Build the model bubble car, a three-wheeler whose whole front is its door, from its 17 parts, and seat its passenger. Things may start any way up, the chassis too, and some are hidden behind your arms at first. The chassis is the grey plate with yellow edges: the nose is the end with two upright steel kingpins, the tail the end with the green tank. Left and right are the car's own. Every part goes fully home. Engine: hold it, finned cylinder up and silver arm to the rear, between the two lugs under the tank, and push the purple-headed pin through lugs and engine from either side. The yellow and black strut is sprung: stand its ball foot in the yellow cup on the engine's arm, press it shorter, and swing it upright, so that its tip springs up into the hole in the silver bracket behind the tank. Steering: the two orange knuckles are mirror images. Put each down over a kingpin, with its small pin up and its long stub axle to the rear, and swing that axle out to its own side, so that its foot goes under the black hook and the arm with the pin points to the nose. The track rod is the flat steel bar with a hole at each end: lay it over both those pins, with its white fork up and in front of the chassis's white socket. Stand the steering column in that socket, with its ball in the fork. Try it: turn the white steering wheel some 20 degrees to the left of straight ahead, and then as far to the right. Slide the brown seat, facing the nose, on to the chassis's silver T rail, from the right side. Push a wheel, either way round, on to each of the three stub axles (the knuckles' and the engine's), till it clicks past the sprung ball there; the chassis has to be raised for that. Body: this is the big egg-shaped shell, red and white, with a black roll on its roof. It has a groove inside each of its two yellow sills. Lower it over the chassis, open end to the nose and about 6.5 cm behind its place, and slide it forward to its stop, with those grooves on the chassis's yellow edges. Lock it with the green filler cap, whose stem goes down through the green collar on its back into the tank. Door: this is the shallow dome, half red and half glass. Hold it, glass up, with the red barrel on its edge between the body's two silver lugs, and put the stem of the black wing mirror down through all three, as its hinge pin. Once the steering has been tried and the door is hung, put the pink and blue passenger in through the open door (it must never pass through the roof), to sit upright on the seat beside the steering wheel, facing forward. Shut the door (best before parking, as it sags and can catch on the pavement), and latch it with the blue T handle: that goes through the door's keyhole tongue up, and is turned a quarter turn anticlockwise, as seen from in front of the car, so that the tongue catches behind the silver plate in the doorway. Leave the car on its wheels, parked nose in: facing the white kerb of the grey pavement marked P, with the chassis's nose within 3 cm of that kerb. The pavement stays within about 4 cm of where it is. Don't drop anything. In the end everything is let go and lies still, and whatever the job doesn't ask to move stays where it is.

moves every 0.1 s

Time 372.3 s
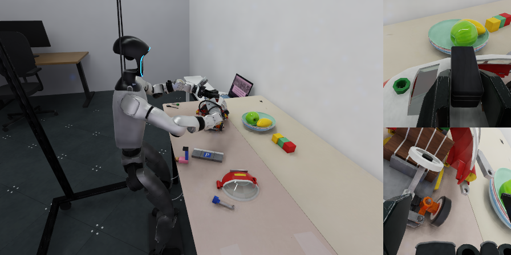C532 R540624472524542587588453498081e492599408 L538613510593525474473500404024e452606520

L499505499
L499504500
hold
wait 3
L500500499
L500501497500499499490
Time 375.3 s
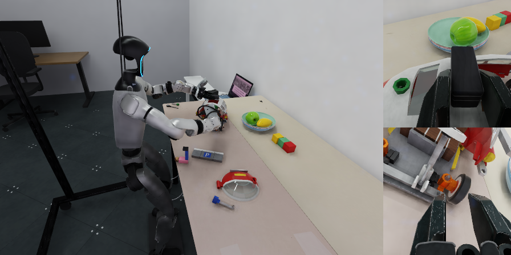C532 R536632466521551583591458504011e490600404 L538614509593525475474501404024e452607519

R478524487491494505480
R475521490493491504500
R478516493495493503500
R482510502494491501500
R483505509494489499500
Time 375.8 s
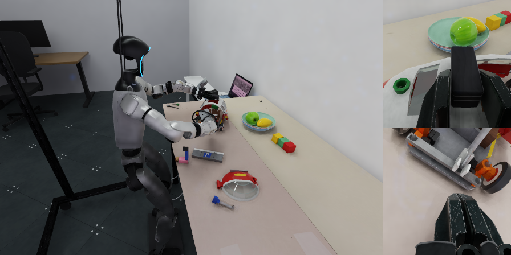C532 R528638464509560579591463517000e489600401 L538614509593525475474501404024e452607519

R486504509494489499500
R490507506494492499500
R493508505494495500500
R495509504494497499500
R497509503495498500500
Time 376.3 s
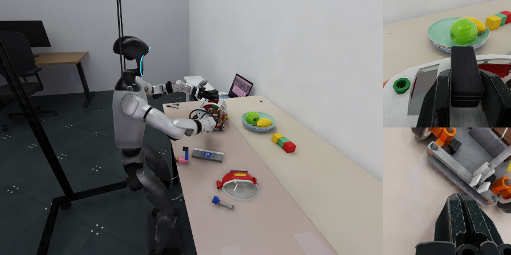C532 R524640467502566575588464530000e490599404 L538614509593525475474501404024e452607519

R497509503495497499500
R497508503495497499500
R498507501495498499500
R499505500497499500500
R500504499
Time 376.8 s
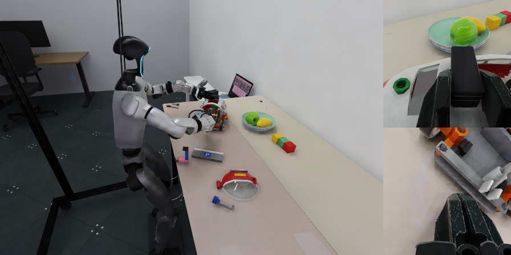C532 R523643469500570572587465535000e491600406 L538614509593525475474501404024e452607519

R500502499
hold
hold
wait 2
R501503502
R502506504
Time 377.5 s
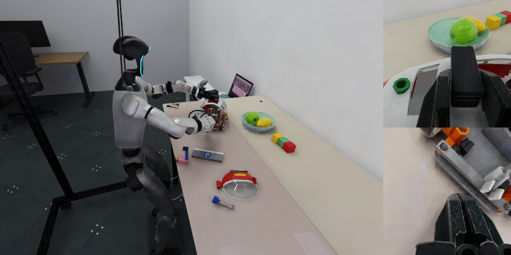C532 R523643469500570571587465535000e491600407 L538614509593525475474501404024e452607519

R503508506
R503508507
R503508507 L499500498
R504507506 L498500496
R503504503 L498500494
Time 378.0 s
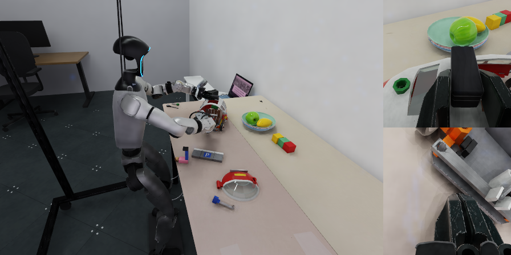C532 R524647472499570571587466535000e491602411 L538614509593526475474502404024e451607519

R502501501 L498499493499500500490
L498499491
L498500490
L498500489
L498500489
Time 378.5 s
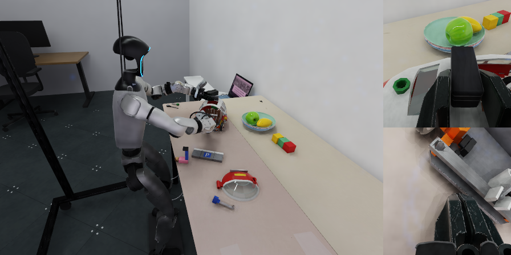C532 R524647472500570571587465535000e491602412 L537614506594526476474502403024e451608519

L498500490499499500490
L499500492499497500490
L499500493499501501490
L498500493499506501490
L498500493499506500490
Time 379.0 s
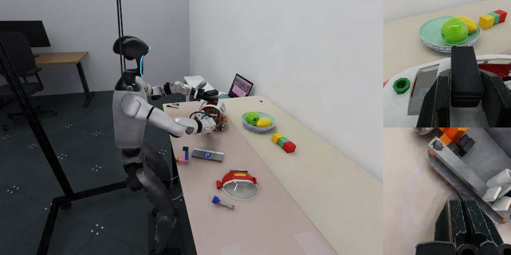C532 R524647472500570571587465535000e491602412 L536614503593526474473501404024e450609519

L499500493500503500490
L499500493500498500490
L499501493499494500490
L499501492499496500490
L499500493
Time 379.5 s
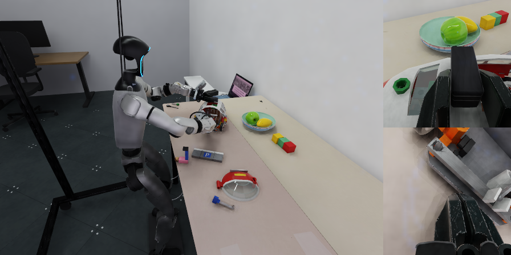C532 R524647472500570571587465535000e491602412 L536614501594526478477502403024e450610518

L499500492499504500490
L498501491499507500490
L498501490499507500490
L498501492499503500490
L499500494500497500490
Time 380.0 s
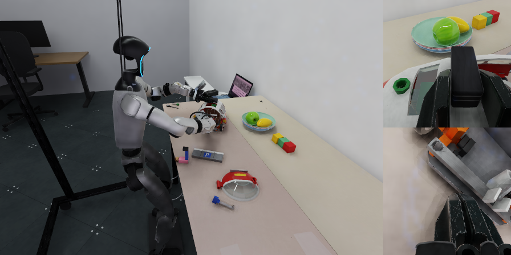C532 R524647472500570571587465535000e491602412 L535614499593526474472501404024e450610518

L499500493500494500490
L499501492499496500490
L499501493
L498501491499504501490
L498501490499508501490
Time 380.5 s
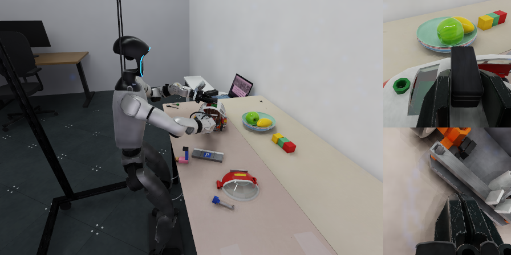C532 R524647472500571571587465535000e491602412 L535614498594526479477503403024e450611517

L497501488499508501490
L498501488498506500490
L498501487498502500490
L498501486499500500490
L498501486
